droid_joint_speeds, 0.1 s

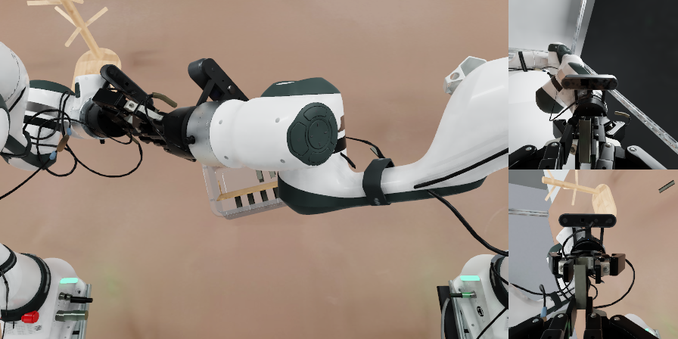R joints 44 10 29 -110 -47 169 137, 211 210 422, 31 72 -62, -26 -56 -78, 15. L joints 120 -20 -131 -151 -96 36 67, 251 210 407, -31 -71 63, 29 56 78, 32. Camera -93 20 1037, 36 1 -93, -1 -100 -1

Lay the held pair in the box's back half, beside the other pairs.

[0.00, 0.00, 0.00, 0.00, 0.00, 0.00, 0.00, 1.00, 0.00, -0.01, 0.00, 0.00, 0.02, -0.02, 0.03, 0.67]
